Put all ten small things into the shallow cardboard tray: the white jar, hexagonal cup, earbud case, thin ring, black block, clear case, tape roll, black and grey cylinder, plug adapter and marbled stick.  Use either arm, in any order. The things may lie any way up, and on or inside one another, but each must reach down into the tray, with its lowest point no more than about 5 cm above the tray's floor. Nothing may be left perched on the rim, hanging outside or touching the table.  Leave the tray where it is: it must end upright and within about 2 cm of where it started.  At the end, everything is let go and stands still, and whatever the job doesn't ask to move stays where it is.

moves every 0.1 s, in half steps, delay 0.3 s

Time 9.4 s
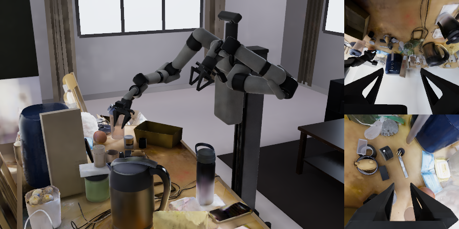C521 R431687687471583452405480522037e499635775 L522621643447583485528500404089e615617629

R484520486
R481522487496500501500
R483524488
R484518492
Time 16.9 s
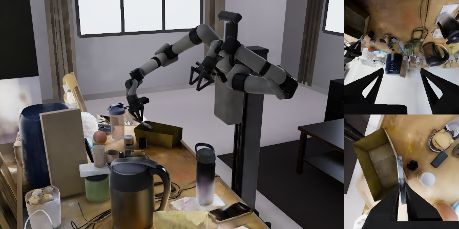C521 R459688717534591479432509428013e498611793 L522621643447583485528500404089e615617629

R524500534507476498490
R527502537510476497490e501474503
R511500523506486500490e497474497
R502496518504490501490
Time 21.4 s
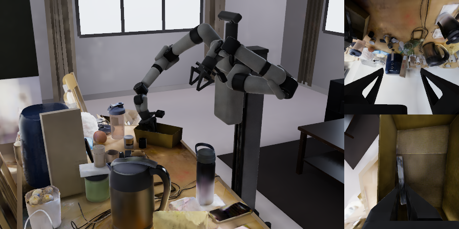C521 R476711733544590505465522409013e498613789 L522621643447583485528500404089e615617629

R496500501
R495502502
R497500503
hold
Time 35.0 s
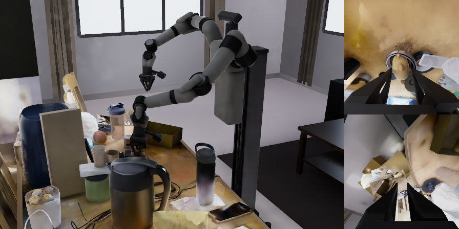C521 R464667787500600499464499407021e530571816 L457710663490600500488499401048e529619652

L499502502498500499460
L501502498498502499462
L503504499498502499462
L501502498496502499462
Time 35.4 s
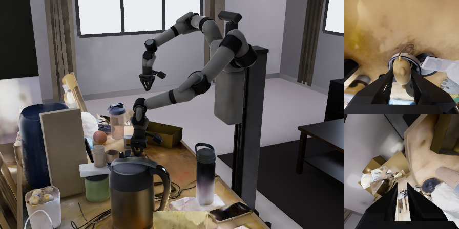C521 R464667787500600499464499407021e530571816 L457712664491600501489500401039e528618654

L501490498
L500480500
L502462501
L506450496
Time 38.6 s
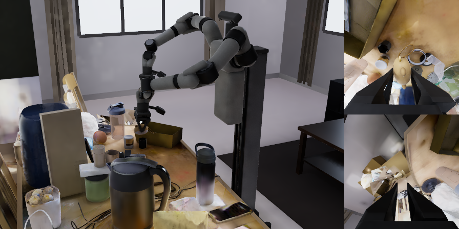C521 R464667787500600499464499407021e530571816 L461685683491600500526503404039e535604642

L499498557503480503490
L499504561503468503490
L501504556504478501490
L502504565504480501490
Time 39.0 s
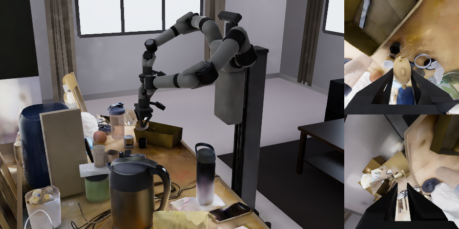C521 R464667787500600499464499407021e530571816 L461684692489599499542504409039e534605643

L498504563503468503490
L503504556504480501490
L502502558504484501490
L497504550501476503490
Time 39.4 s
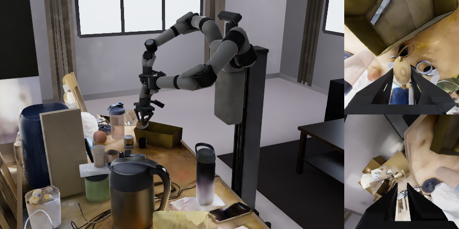C521 R464667787500600499464499407021e530571816 L462686702488599498560505420039e533609645

L501506556504478501490
L500500542503490503490
L494498528501490504490
L494500523499486504490
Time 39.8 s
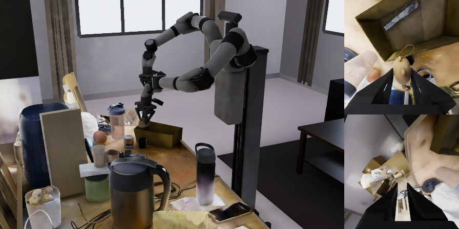C521 R464667787500600499464499407021e530571816 L463688712489599498572506430039e531613650

L497502531501488503490
L495500526501492503490
L494500517501492503490
L493500514499492502490
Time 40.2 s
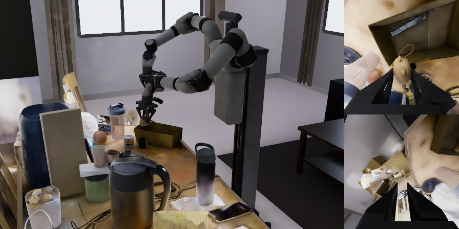C521 R464667787500600499464499407021e530571816 L464688718489599498577508437039e529616653

L493500512499492502490
L495500515499494504490
L495500513499494504490
L494500511499494502490
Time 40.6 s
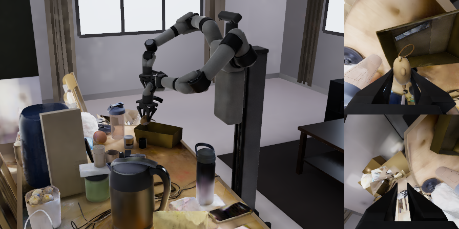C521 R464667787500600499464499407021e530571816 L464688722489599499580508440039e528617655

L492498504
L492498499
L492498499
L492498499
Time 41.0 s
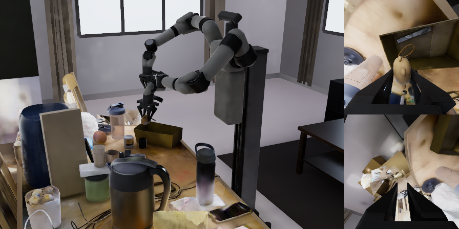C521 R464667787500600499464499407021e530571816 L464689724489599499581508442039e528618657

L492498499e497490503
L494498500
L495496502
L492494504
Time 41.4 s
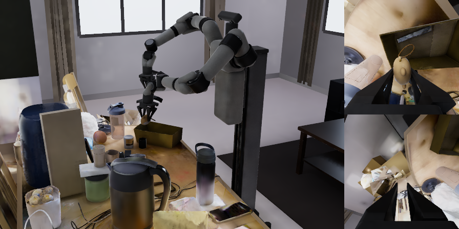C521 R464667787500600499464499407021e530571816 L464689724489599498582508443039e527618657

L495496502
hold
hold
hold
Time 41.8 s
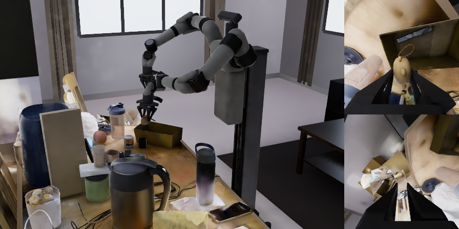C521 R464667787500600499464499407021e530571816 L464689724488599498582508443039e527618658

hold
L501510498502484501490
L504520495500468500490
L509530499500462500490
L510532502501464498490
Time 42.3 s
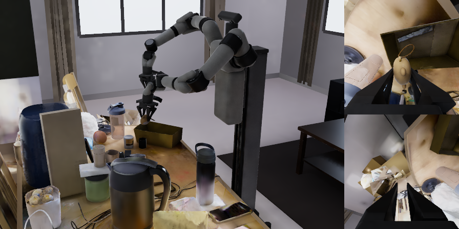C521 R464667787500600499464499407021e530571816 L463689724488599498583509445039e527618658

L505542504501474498490
L505552504498484499490
L507550505500490500490
L505540504
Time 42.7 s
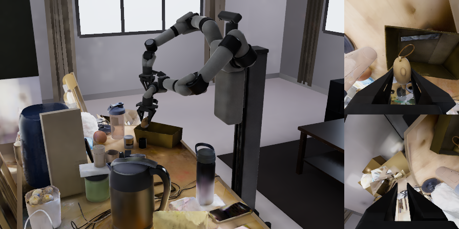C521 R464667787500600499464499407021e530571816 L463694723489599495595509469039e527622662

L501530503
L501526503
L502522505
L502518507
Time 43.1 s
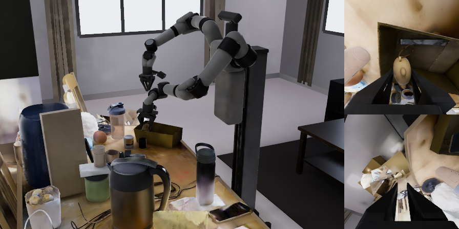C521 R464667787500600499464499407021e530571816 L464702723489599494597509476039e527627665

L502512505
L502512505
L501514504
L502516505
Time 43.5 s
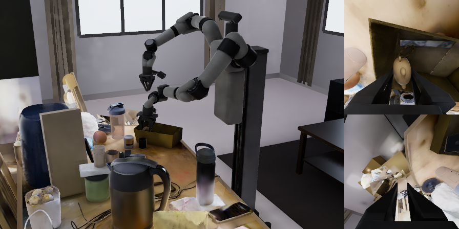C521 R464667787500600499464499407021e530571816 L464706723489599494597509477039e528629666

L503514503
L502508505
L501504504500504500514
L501502504500504500510
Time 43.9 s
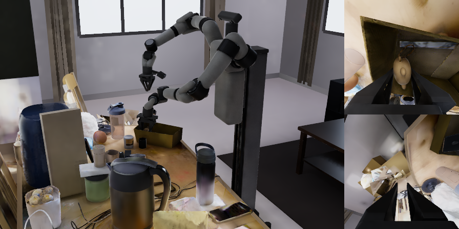C521 R464667787500600499464499407021e530571816 L464708723489599494597509477039e528630667

L501502504500504500509
L501502503
hold
hold
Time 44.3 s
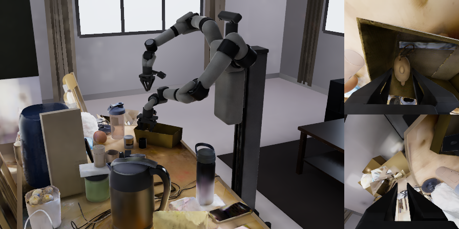C521 R464667787500600499464499407021e530571816 L464709723489599494597509476047e528630667

hold
hold
hold
hold
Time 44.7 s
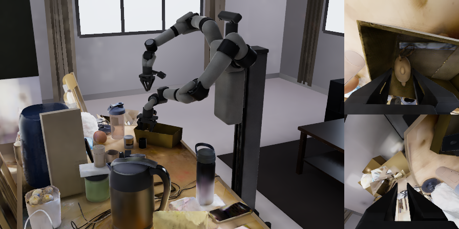C521 R464667787500600499464499407021e530571816 L464709723489599494596509475047e528630667

hold
L501490498
L501478498
L501462496
L498450487
L501442462498490499500
L504436442498484499500
L502452424496476499475
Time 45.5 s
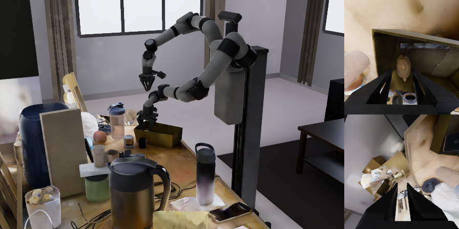C521 R464667787500600499464499407021e530571816 L464704724488599495596510473047e528628665

L502472418496472499475
L506486432499474497487
L507492432499474497500
L505498427499472497500
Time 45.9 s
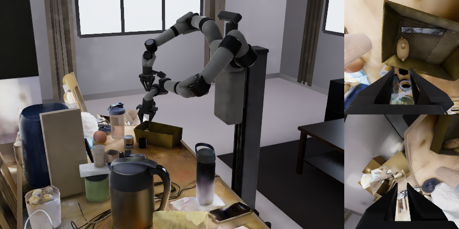C521 R464667787500600499464499407021e530571816 L464694714488599493598511483029e529623658

L507502432499474497500
L507506432499474497500
L509510433501474498500
L506512436501474498500
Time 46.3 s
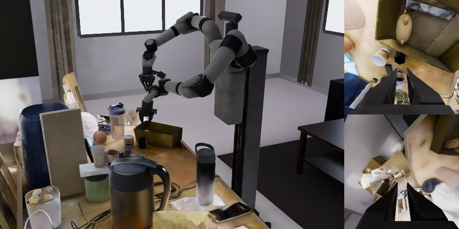C521 R464667787500600499464499407021e530571816 L465693701490599489599510500022e532621652

L509518433500474500500
L506518436500474500500
L508518437500474500500
L505512463500484500500
